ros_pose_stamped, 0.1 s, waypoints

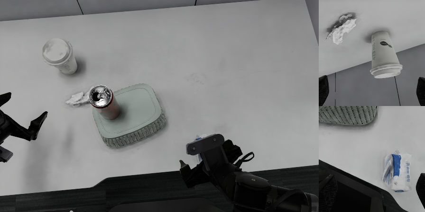R 151 -106 179, 44 22 -87, 42 -91 -2, 87. L 316 329 172, 69 -33 -64, 53 83 15, 99. Camera 99 -2 859, 26 -2 -96, -9 -100 0
right_pose: {position: {x: 0.1512, y: -0.1061, z: 0.1795}, orientation: {x: -0.945, y: -0.208, z: -0.246, w: 0.065}}
right_gripper: {position: 0.0875}
left_pose: {position: {x: 0.3160, y: 0.3289, z: 0.1721}, orientation: {x: 0.282, y: 0.861, z: -0.053, w: 0.421}}
left_gripper: {position: 0.0990}

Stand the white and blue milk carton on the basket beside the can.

right_pose: {position: {x: 0.1442, y: -0.1351, z: 0.1607}, orientation: {x: -0.950, y: -0.189, z: -0.243, w: 0.045}}
right_gripper: {position: 0.0883}
left_pose: {position: {x: 0.3158, y: 0.3287, z: 0.1717}, orientation: {x: 0.282, y: 0.861, z: -0.057, w: 0.420}}
left_gripper: {position: 0.0998}
